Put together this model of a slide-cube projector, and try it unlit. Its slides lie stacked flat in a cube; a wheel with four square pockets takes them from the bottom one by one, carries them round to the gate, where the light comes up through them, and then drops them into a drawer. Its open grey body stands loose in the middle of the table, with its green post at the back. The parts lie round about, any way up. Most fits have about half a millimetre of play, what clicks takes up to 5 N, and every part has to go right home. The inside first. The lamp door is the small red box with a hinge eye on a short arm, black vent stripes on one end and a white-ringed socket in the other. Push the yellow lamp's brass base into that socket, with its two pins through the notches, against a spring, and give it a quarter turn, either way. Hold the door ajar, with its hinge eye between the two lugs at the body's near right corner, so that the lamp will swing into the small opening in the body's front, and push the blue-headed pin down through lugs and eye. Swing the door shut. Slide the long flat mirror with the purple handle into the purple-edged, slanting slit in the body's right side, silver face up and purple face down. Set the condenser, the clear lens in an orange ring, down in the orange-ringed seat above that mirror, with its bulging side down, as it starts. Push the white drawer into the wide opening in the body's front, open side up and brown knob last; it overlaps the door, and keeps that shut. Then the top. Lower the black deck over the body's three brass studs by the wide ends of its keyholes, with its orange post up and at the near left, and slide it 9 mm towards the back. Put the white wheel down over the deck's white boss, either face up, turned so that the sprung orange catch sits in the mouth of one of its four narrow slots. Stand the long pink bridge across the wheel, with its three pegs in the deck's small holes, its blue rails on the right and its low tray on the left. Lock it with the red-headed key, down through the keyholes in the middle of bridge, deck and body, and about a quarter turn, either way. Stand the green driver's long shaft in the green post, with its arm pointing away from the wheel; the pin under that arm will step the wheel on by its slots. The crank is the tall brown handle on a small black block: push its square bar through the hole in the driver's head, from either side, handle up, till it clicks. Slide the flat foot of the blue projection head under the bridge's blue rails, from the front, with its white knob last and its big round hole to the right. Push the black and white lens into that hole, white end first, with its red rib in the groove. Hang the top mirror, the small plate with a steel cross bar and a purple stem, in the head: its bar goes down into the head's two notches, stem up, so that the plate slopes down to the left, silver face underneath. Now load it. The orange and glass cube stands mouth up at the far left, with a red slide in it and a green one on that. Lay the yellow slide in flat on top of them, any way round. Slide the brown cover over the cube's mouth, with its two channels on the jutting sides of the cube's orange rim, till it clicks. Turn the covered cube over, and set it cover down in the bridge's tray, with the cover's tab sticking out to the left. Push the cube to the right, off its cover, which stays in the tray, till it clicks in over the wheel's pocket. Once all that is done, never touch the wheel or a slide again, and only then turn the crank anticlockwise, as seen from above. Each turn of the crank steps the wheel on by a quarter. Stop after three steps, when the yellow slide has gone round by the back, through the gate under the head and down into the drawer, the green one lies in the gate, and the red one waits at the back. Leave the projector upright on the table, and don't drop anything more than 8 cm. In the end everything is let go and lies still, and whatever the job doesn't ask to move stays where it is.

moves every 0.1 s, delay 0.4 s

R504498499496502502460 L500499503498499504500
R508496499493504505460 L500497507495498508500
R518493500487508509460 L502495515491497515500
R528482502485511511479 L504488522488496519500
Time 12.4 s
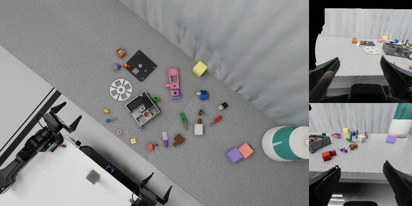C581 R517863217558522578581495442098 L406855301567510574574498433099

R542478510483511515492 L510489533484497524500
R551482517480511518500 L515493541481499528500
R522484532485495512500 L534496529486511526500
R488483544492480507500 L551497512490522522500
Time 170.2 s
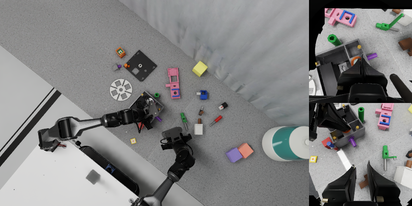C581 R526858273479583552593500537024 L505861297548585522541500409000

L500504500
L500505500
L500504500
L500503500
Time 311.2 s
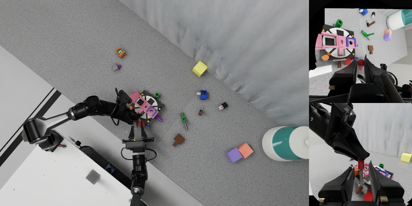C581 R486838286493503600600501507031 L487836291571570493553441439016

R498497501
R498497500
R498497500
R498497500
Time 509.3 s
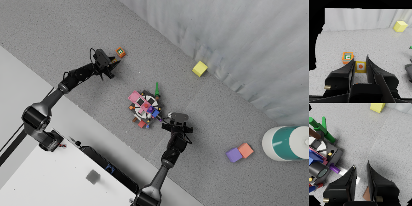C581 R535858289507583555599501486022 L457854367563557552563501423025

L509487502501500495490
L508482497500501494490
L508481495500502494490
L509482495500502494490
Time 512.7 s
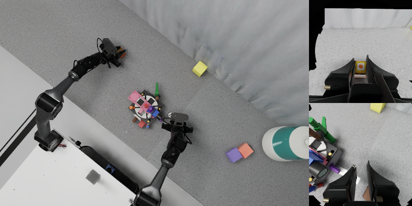C581 R535858289507583555599501486022 L465863381563557553565499424025

hold
hold
hold
L500500500
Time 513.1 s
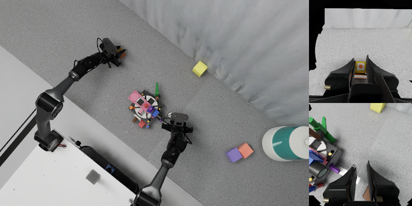C581 R535858289507583555599501486022 L464863381562556555566500425025

L500501500499500501490
L500502500
L500503500
L500503499
L501502499
hold
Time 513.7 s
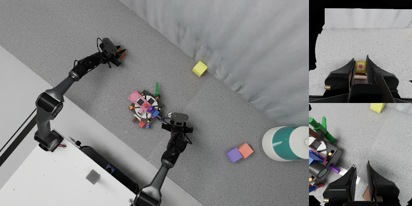C581 R535858289507583555599501486022 L464863382562556555566500425025

hold
hold
hold
hold
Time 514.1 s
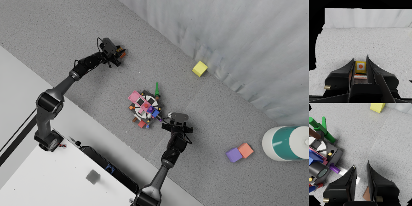C581 R535858289507583555599501486022 L464864382561557555567500425025

hold
L500500499499500500514
L500500500500500500508
L500500501500500500506
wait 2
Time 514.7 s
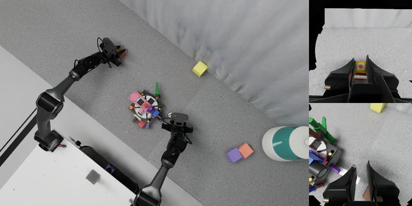C581 R535858289507583555599501486022 L464864382562557554566500425026

hold
hold
L497495498
L494490496
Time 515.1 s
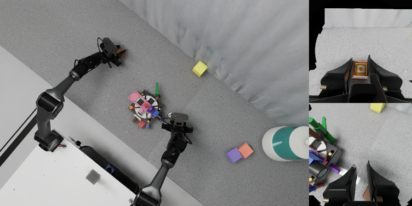C581 R535858289507583555599501486022 L465864382562557554566500425033

L490482492
L486475489
L488481491
L491490495
L494499499
L494503500
L494503501
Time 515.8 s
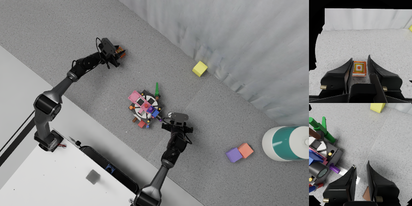C581 R535858289507583555599501486022 L463857379563557554565500424033

L495502501
L496500502
L497499502
L498499501
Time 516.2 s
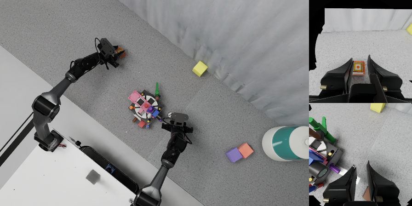C581 R535858289507583555599501486022 L463857378562557553565500424033

hold
hold
hold
hold
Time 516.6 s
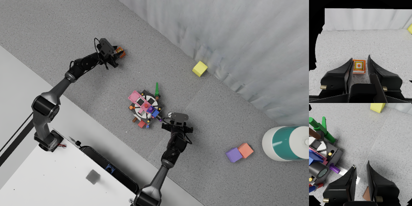C581 R535858289507583555599501486022 L462857378562557554566500425033

L497499500502497502529
L494499499504494504529
L491498497510490504516
L492496494515489503500
L492500495516490497500
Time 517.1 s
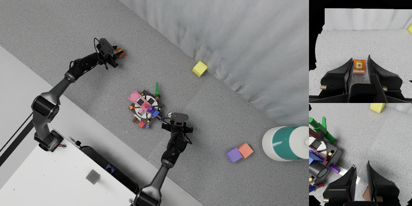C581 R535858289507583555599501486022 L461857378561557554566500425045

L495499500513495494500
L500498501508501492500
L505496499504506493500
L503501495507511487500
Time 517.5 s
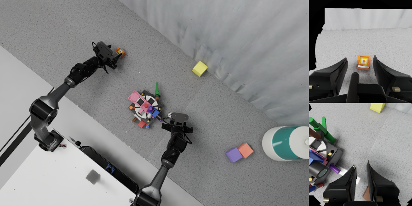C581 R535858289507583555599501486022 L456858377551554567575511435061

L503513490501515488500
L505523486495519490500
L511524491493515495500
L515526496495510498500
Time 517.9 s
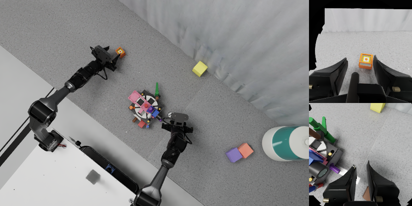C581 R535858289507583555599501486022 L454858377553546571576510436061

L512519500497505499500
L509509502
L508501501
L507499501
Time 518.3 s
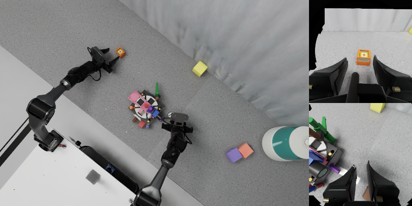C581 R535858289507583555599501486022 L454865375566544561568501426061

L506500501
L506500500
L505501500
L504501500
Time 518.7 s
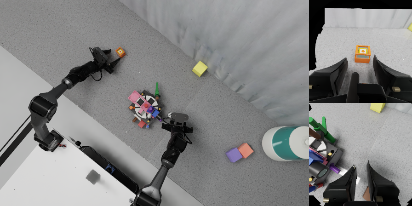C581 R535858289507583555599501486022 L455867375567544560567500426061

L503501499
L502500499
hold
hold
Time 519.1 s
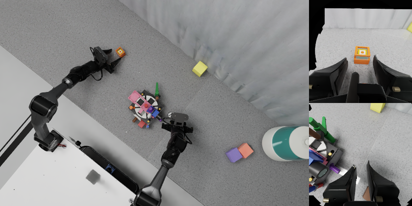C581 R535858289507583555599501486022 L456867375568544559566499425061

hold
hold
L503503502
L505507504501500500500
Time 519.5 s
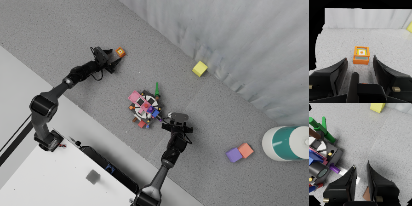C581 R535858289507583555599501486022 L457867375568544559566499425061

L507510505
L507511506
L506509506
L505506505
L504503504
L503501503
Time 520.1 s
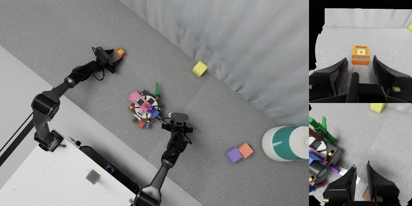C581 R535858289507583555599501486022 L459870376568544559566500425061

L502499502
L501498501
L501497501
L501497501
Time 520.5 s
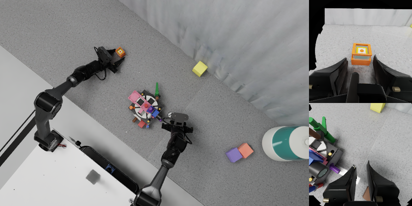C581 R535858289507583555599501486022 L460873377568544559566499425061

L501497501
hold
hold
hold
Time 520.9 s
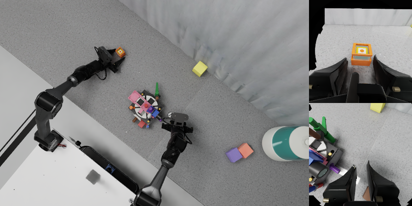C581 R535858289507583555599501486022 L460873378568544559566499425061

hold
L500500500501500500460
L500500500501500500460
L500500500500500500460
L500501499500500500460
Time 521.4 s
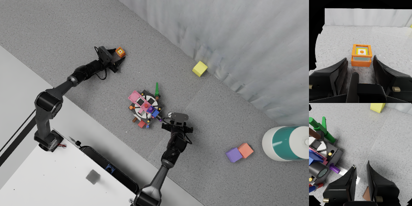C581 R535858289507583555599501486022 L460873378568543559566500425061

L500501499500500499460
L500501499500500500460
hold
hold
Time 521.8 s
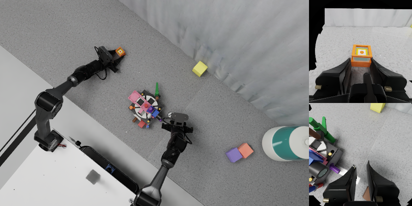C581 R535858289507583555599501486022 L461872378568543560566501425043

L499501499
hold
hold
hold
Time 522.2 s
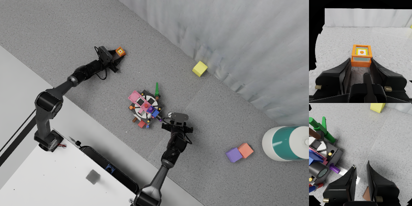C581 R535858289507583555599501486022 L461872378568543560566500425043

R501501494499504500540 L497490497
R501503488498509501540 L496480495
R502505477497517501529 L495474476504506500490
R503506469497522501510 L494471458508512501490
R505508459499529500500 L494474438512518501490
R507510451500534499500 L495476428514521501490
R509513453502533498500 L496478422516523500490
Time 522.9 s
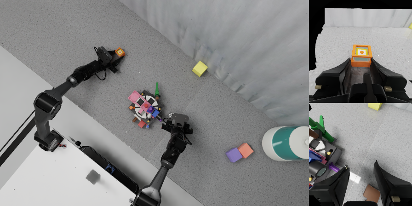C581 R535859286510584553598502478062 L460869375569543559565501424043

R510514459504529497500 L497479421516523499490
R509518477503517496500 L496481421516523498490
R509521493502508496500 L496483421516522497490
R507515501500501496500 L496485421516521496490
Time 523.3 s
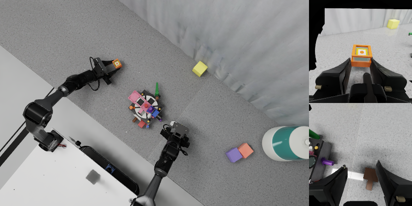C581 R536862270527585545584502446064 L457860353580536548547513413043

R504510502499499497500 L497486421515521496490
R503508501498498498500 L497487422514520496490
R502508500498498498500 L496488423513519495490
R503508500497498498500 L496493430512517495490
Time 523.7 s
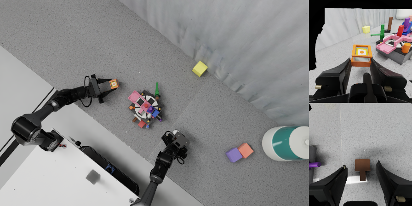C581 R538866264536583543574503432064 L456851325591525532524530408043

R502508500497498498500 L495496438510515496490
R502507499498498498500 L497507459505510497490
R501504499 L499517477501505498490
R501502500 L501518494
